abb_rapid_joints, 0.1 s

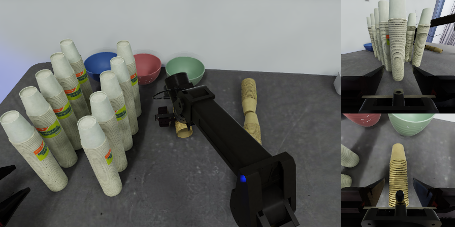R joints 28 159 149 -47 13 13, 589 -37 33, 56 6 -83, 18 -98 5, 76. L joints 40 95 16 56 77 23, 299 328 102, 77 -63 -11, -63 -77 0, 76. Camera 72 -47 607, 68 7 -73, 10 -100 0
T_ROB_R: MoveAbsJ [27.7,158.7,149.2,-47.0,12.8,12.6], vmax, fine, tool0;
T_ROB_R: g_MoveTo 75.9;
T_ROB_L: MoveAbsJ [40.0,94.6,16.3,55.7,77.3,23.2], vmax, fine, tool0;
T_ROB_L: g_MoveTo 75.8;

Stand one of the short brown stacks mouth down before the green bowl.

T_ROB_R: MoveAbsJ [27.6,159.2,148.8,-45.9,11.8,11.8], vmax, fine, tool0;
T_ROB_R: g_MoveTo 67.6;
T_ROB_L: g_MoveTo 76.0;
